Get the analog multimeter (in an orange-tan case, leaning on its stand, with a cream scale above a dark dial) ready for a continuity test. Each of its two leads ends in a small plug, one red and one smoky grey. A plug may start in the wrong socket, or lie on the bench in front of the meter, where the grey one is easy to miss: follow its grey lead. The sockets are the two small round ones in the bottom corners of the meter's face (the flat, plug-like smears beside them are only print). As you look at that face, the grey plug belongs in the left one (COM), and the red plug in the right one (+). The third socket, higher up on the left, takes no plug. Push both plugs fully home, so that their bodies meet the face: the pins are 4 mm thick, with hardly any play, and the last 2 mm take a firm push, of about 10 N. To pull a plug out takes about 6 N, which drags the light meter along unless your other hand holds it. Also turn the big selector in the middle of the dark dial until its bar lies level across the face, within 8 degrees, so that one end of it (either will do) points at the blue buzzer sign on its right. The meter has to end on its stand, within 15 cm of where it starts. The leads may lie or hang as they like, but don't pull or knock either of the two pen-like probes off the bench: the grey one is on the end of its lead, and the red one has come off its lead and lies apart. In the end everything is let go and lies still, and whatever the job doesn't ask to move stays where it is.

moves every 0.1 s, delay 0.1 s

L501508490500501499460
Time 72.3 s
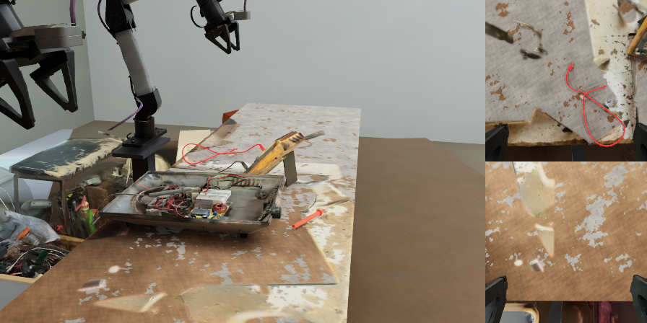C518 R439534405546588489478499402089 L494534619547587487476499403090

L503516481500502499460
L504523472500503497460
L506522469500503494475
L509519469499502492484
L511517469499503490500
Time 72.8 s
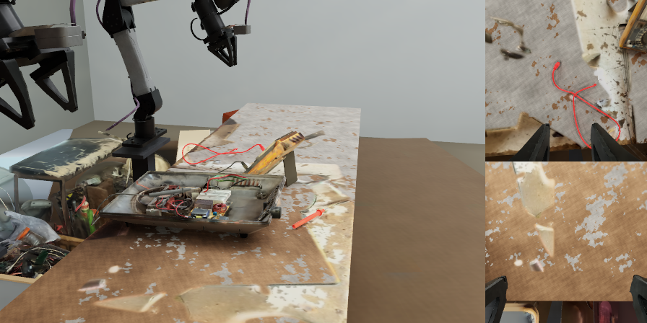C518 R439534405546588489478499402089 L493546608544588484468499405026

L514517469498503489500
L513518468498504489500
L514517467498504488500
L515516466498505487500
L515515466497505487500
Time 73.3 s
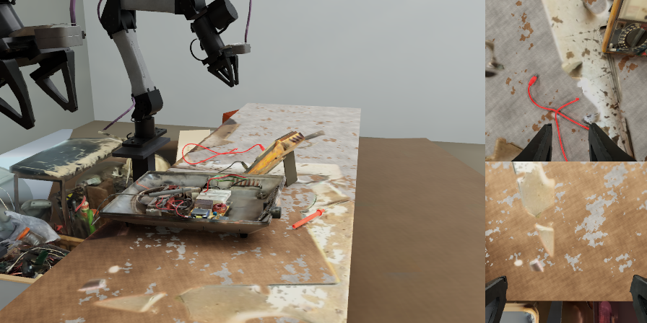C518 R439534405546588489478499402089 L495558594548585479458502409026

L516515467497505487500
L517516466497505488500
L517519465497506489500
L517521464497506489500
L516521464497506489500
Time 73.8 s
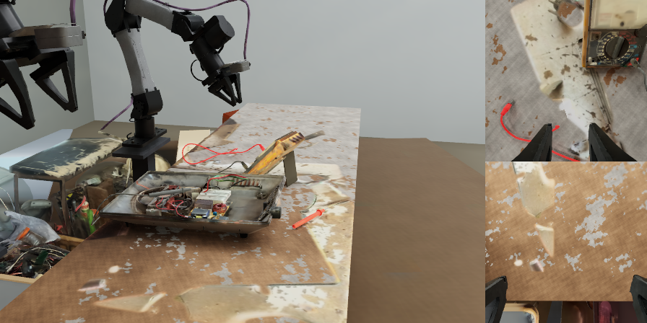C518 R439534405546588489478499402089 L497569581553580473449505414026

L516519463497506489500
L517519463497506489500
L517519464497505489500
L517518467497505489500
L514510475497503491500
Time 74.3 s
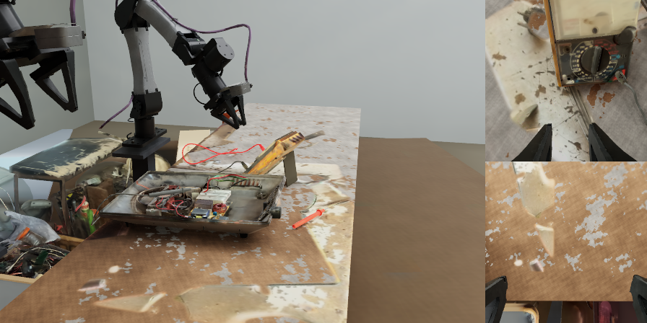C518 R439534405546588489478499402089 L500581568556577467442508419026

L514506479497502492500
L513505482498501493500
L511508484499501494500
L509509487499501496500
L508507489499501496500
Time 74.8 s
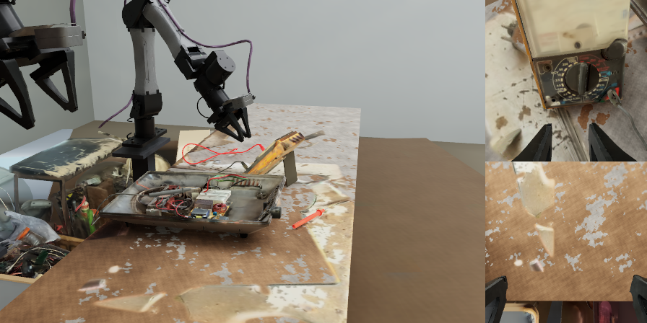C518 R439534405546588489478499402089 L503586562558573465440510421026

L507505491499500497500
L506506492500501497500
L505505492
L505505492
L505505492
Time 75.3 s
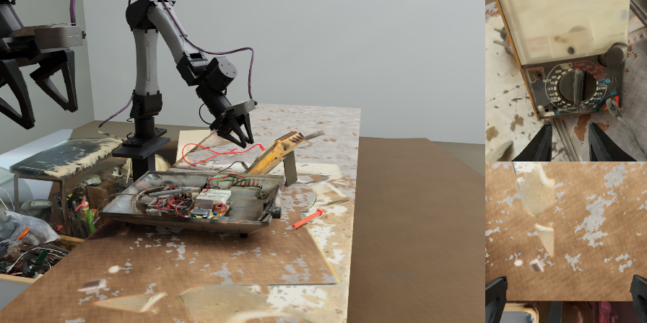C518 R439534405546588489478499402089 L505590559559573464439510421026

L504502494
L504499496
L504497497
L503497497
L503497497
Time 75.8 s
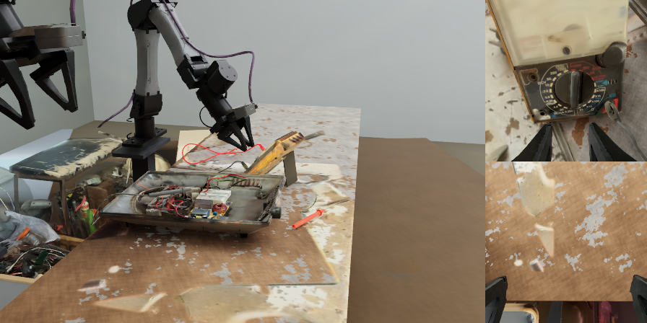C518 R439534405546588489478499402089 L505591559559572464439510421026

L503498498
L502499498
L502499499
L502498499
L501498499
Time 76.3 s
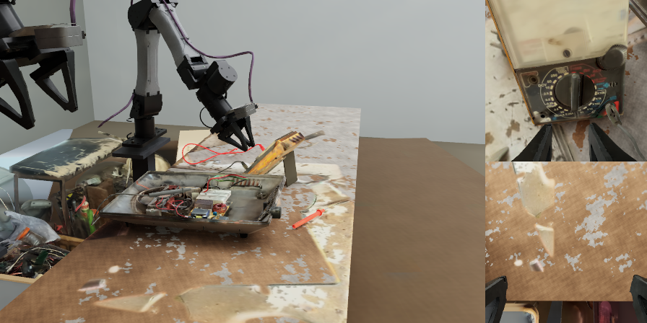C518 R439534405546588489478499402089 L506590558560572464440511421026

L501498499
L501498499
L501498499
L501498499
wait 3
L505505496
L509509493500501499500
L512511491
L508508495
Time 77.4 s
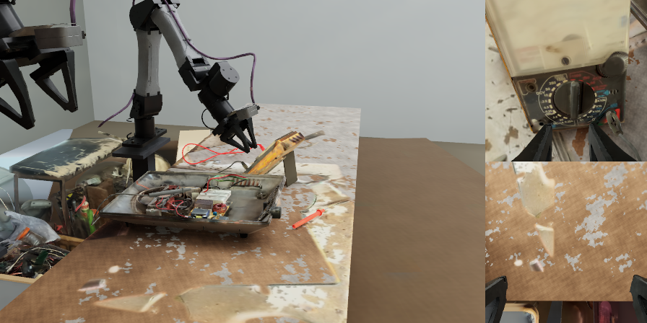C518 R439534405546588489478499402089 L507592557560572464439512421026

L508505495
L507503496
L508505495
L506507496
L505505497500500500500
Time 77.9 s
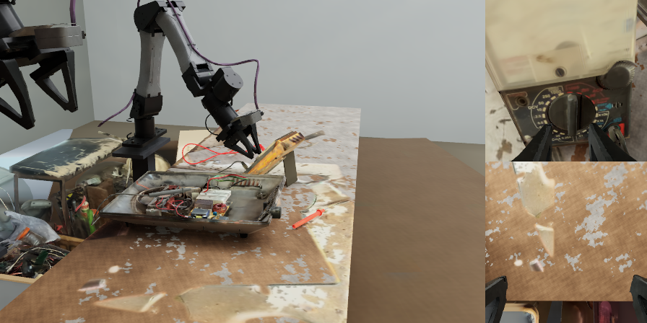C518 R439534405546588489478499402089 L510595554560571464439512422026

L505505497
L506505497
L505505499
L503504500
L501502502
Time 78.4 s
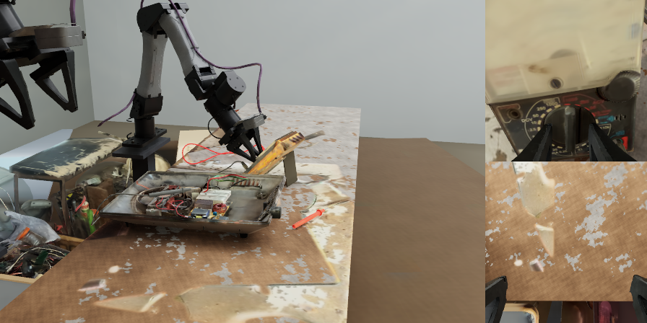C518 R439534405546588489478499402089 L511596553560571464438513422026

L501501502
L501502502
L501501502
L501501502
L501501502500500500475
L501501501500500500475
L500502501500500501491
L499502501500500501495
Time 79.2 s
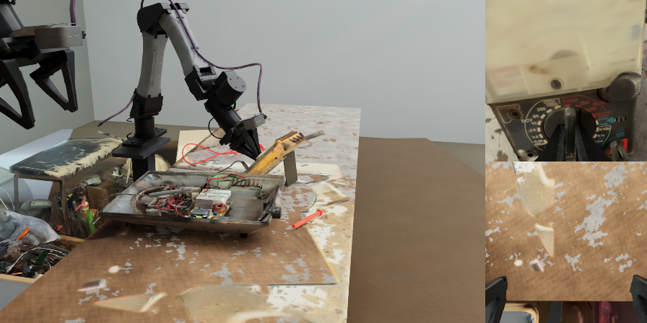C518 R439534405546588489478499402089 L512596553561571464439513422007

L499502501500500501494
L500502501500500501494
L500502501513514493494
L500502501525527486494
L500502501535538480494
L500502501540544477494
L500502501542547475494
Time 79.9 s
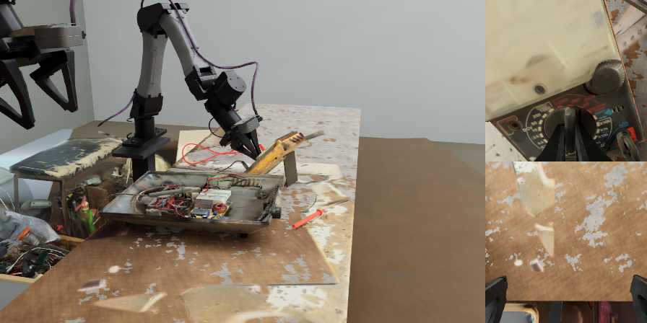C518 R439534405546588489478499402089 L512596553561571464424540449007

L500502501544549475495
L500502501544549474494
L500502501545549474494
L500502501533536481494
L500502502521522489494
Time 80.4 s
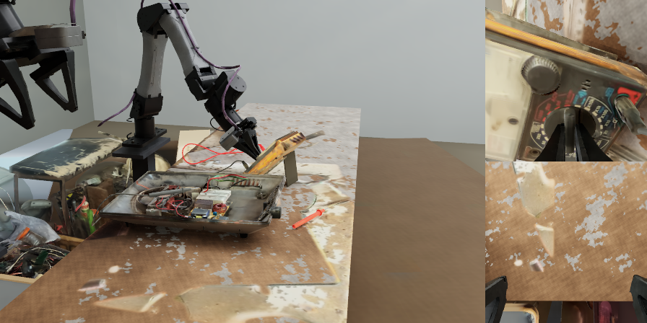C518 R439534405546588489478499402089 L511596552561570464432570522007

L499502502511511495494
L499502502506505498494
L499502501503503499494
L499502501
L500502501
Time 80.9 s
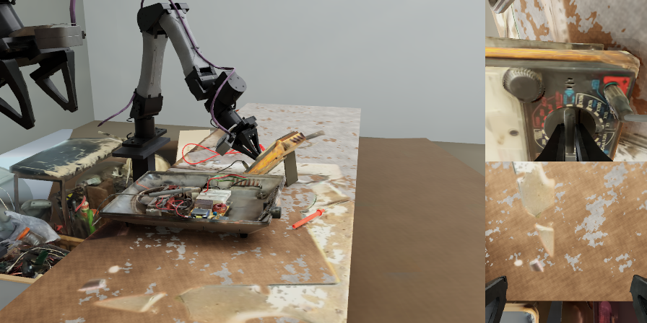C518 R439534405546588489478499402089 L511596552561570464439571535007

L500502502
L499502501
L499502501
L499502501
L499502501
L499502501
L499502501500499501519
L499502501500499501519
L500502501500499501516
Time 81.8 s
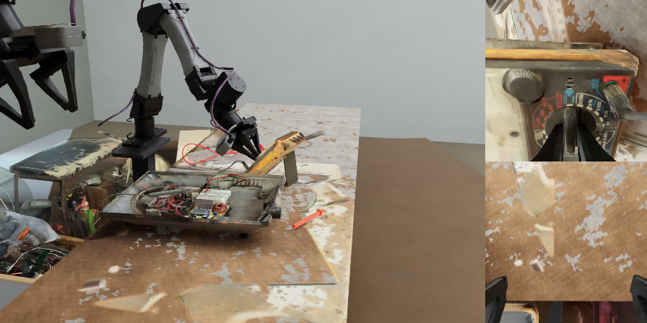C518 R439534405546588489478499402089 L511596552561571464439571536024

hold
hold
hold
L497493501498499501500
L495487503497498501500
L493485503492493503500
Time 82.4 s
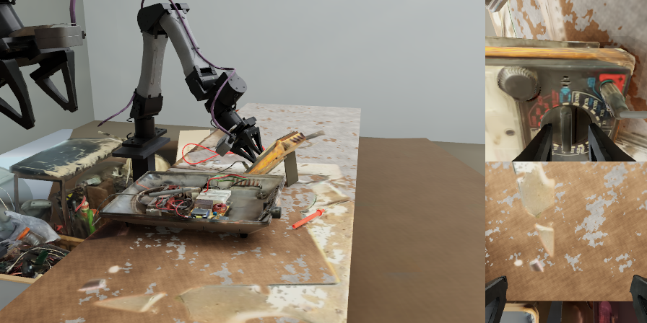C518 R439534405546588489478499402089 L511597552561571465438570534025

L492482503487489505500
R506502512 L491482503483485506507
R512504524501500500500 L490484503481484507507
R517507536503500499500 L491487502482485507500
R518509538505502498500 L492486500483486506500
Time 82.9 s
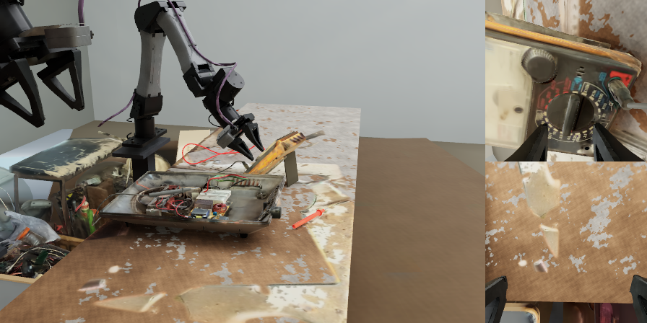C518 R442535411546588491482499402089 L510594554561570464428568511032

R519509537506504497500 L493485498483488505500
R514504524504504497500 L494485497487492502500
R515504524505504496500 L494485497487492502500
R517505527506504496500 L494484496487492502500
R521508537507503496500 L494484496485490502500
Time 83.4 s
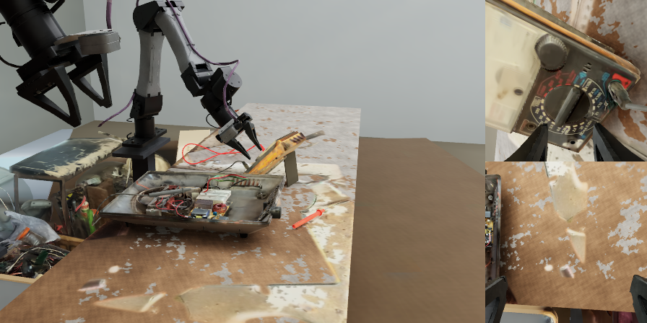C518 R448538424549587496482506402089 L509594555562570464423563492032

R516506527506503497500 L495484496488493501500
R518507526506504497500 L495484496487493501500
R520508528507504497500 L495484497487492501500
R523510538508502496500 L494483497485490501500
R518508528507502497500 L495484496488493500500
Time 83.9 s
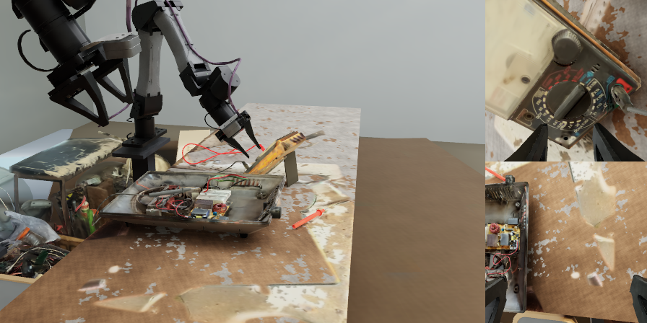C518 R454540438552585504483515403089 L508593556562569463422557474032

R519507527508503497460 L495484495488493500500
R521506530508503496460 L494484494487492501500
R523509540509501495460 L493484495486491501500
R518508530507501497460 L494484496488493500500
R519507529508502496460 L495484496488492500500
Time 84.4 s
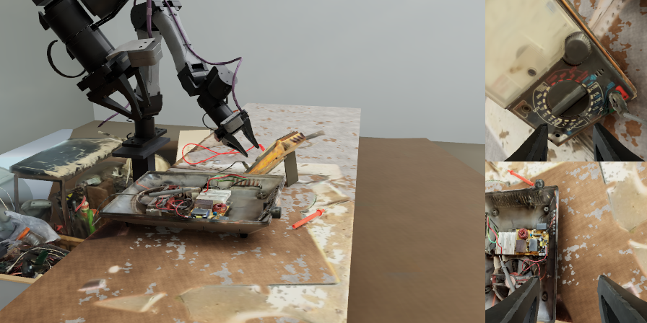C518 R460543450554583513484525404022 L507592556563568462423549459032

R522505531509502495477 L495484496487491500500
R524508541511500495500 L494483496486490501500
R519507531508500496500 L495484496488493500500
R520507531509501496500 L495484497488492500500
R520505535510501495500 L495484497487491500500
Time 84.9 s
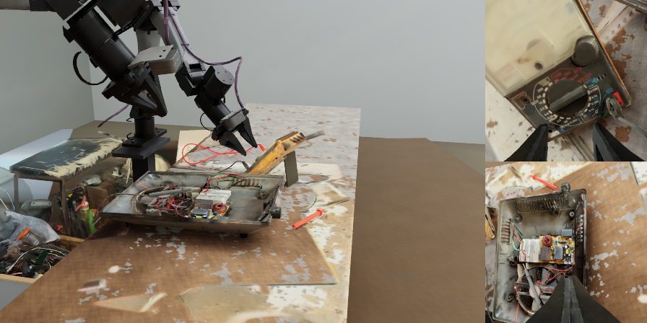C518 R467546461558579519484534407000 L506591556564566461426540445032

R523507543511500494500 L494485497486490501500
R518507534509500496500 L495484496489493499500
R519507533510500496500 L495484496488492500500
R521505535511500495500 L495484497487491500500
R523507543512499494500 L494484497486490501500
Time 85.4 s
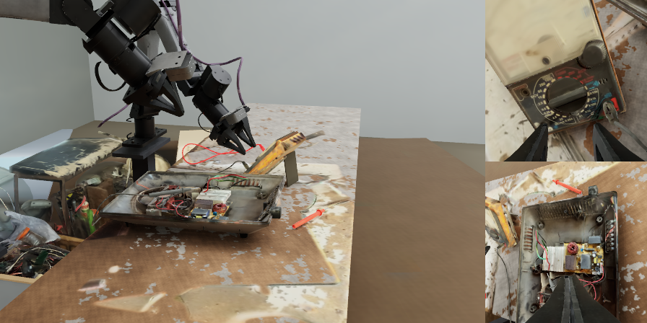C518 R473548473562574527486544411000 L505591557566565462432529433032

R517507535509499496500 L495485497489493499500
R518506535510499496500 L495485497489492500500
R520504537510500495500 L495485497488491500500
R523506544512499494500 L494485498486490501500
R518504536509499495500 L495485498489492500500
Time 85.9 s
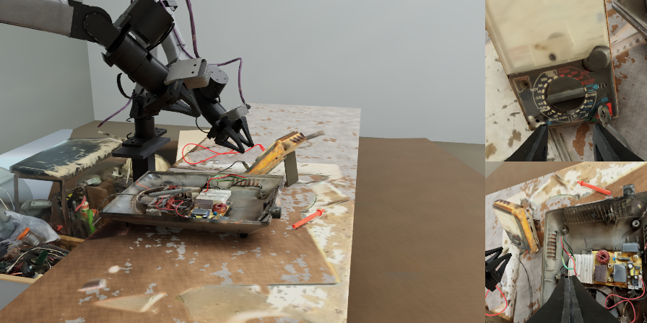C518 R480553486564569535489553416000 L504591557567564462440517422032

R520500536510499494500 L495485498488492500500
R522497537511499493500 L495485498488491500500
R525499545512499492500 L494485498486490500500
R520496537510499494500 L494486498489492499500
R521494538511499493500 L495486498489492500500
